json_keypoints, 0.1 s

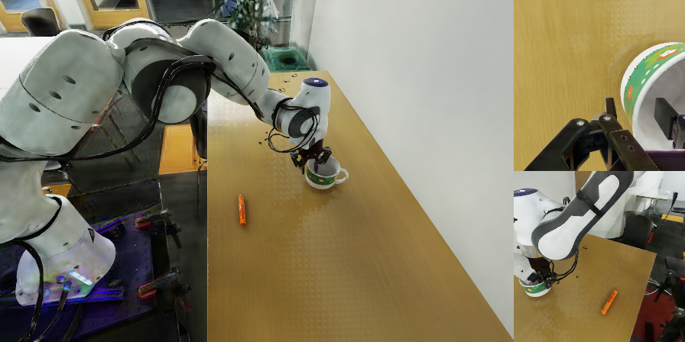R 723 119 74, 10 -2 -99, 96 -26 10, 40. Camera 302 -446 761, 25 65 -72, 94 -35 1
{"arm": {"points": [711.9, 122.3, 193.8, 694.8, 127.0, 71.4, 752.2, 111.6, 77.4]}}

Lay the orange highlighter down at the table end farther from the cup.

{"arm": {"points": [710.6, 122.5, 195.6, 693.6, 127.4, 73.2, 750.7, 111.7, 79.1]}}
